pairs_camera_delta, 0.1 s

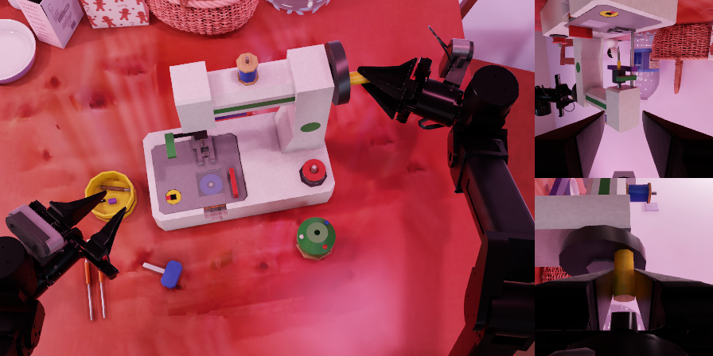R 143 -152 959, -92 -37 15, 0 -38 -93, 18. L -237 41 977, 62 -65 44, -77 -59 23, 40. Camera 1106, 0 -36 -93

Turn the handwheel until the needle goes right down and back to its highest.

R: position x=-2 y=-17 z=-5 rotation rx=+0.6 ry=+0.1 rz=+0.2 grip=-5 | L: position x=+0 y=+0 z=+0 rotation rx=-0.1 ry=+0.0 rz=+0.0 grip=+1
